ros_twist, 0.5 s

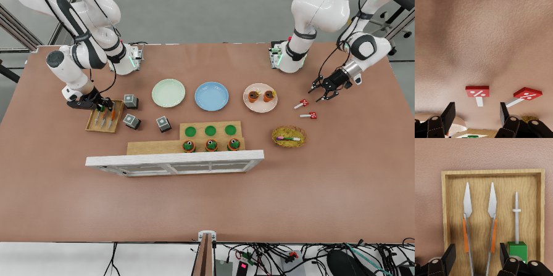R 340 -561 66, 8 -1 -100, -9 -100 0, 62. L 261 616 48, 34 -62 -71, 88 48 0, 64. Camera 823 26 935, -33 -2 -94, 0 100 -2

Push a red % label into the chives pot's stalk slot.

right_twist: {linear: {x: 0.000, y: 0.000, z: 0.000}, angular: {x: 0.00, y: 0.00, z: 0.00}}
right_gripper: {position: 0.062}
left_twist: {linear: {x: 0.016, y: -0.041, z: -0.044}, angular: {x: -0.01, y: 0.00, z: 0.03}}
left_gripper: {position: 0.064}
